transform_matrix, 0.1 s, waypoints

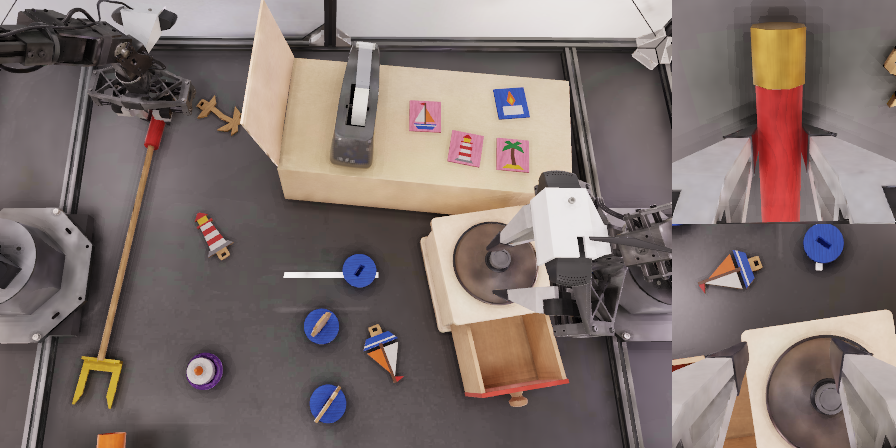R -40 -191 252, 0 57 -82, 100 1 1, 44. L 272 292 17, 3 1 -100, -11 -99 -1, 22. Camera -161 4 795, 30 -1 -95, 0 -100 1
right matrix: -0.009 1.000 0.001 -0.040 0.824 0.007 0.566 -0.191 0.566 0.006 -0.824 0.252; gripper: 0.044
left matrix: 0.993 -0.114 0.026 0.272 -0.115 -0.993 0.009 0.292 0.025 -0.012 -1.000 0.017; gripper: 0.022

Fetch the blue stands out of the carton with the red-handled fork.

right matrix: -0.001 1.000 0.003 -0.040 0.818 -0.001 0.575 -0.191 0.575 0.003 -0.818 0.252
left matrix: 0.993 -0.113 0.031 0.275 -0.113 -0.994 0.005 0.291 0.031 -0.008 -0.999 0.017; gripper: 0.044
